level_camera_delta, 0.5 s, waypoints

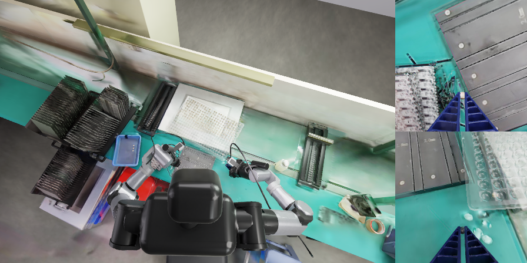R 175 1298 294, -58 72 38, 54 -1 84, 7. L -153 1274 325, 20 96 20, 72 -1 -69, 8. Camera 1330, -1 93 38, 100 1 0

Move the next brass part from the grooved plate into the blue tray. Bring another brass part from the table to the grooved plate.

R336475496500479501493 L316482534500483500492
